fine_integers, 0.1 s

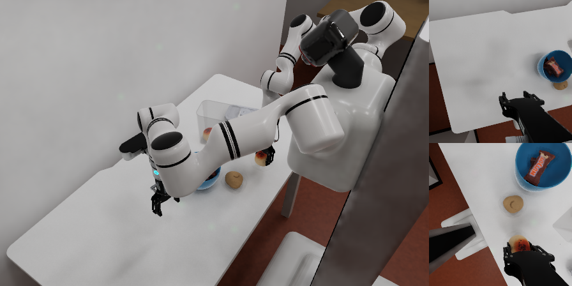R 217 -105 63, 0 1 -100, 92 -40 -1, 49. L 322 300 153, -1 0 -100, -16 -99 0, 62. Camera -136 744 1006, 40 -60 -70, -83 -56 0
21674,-10515,6319,-26222,-17175,-15,4919,32243,29992,15265,-31292,2535,108,6168

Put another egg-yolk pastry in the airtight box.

24136,-11018,11215,-26272,-17233,-107,4266,32237,30013,15263,-31293,2523,109,6200
